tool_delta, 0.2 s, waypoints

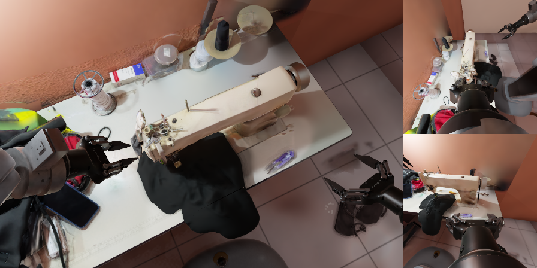R 350 705 156, -46 60 65, 82 1 57, 102. L -156 602 163, 49 80 35, 52 6 -85, 33. Camera 878, 0 95 32, 100 0 0

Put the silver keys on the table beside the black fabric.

L512488511494497507489
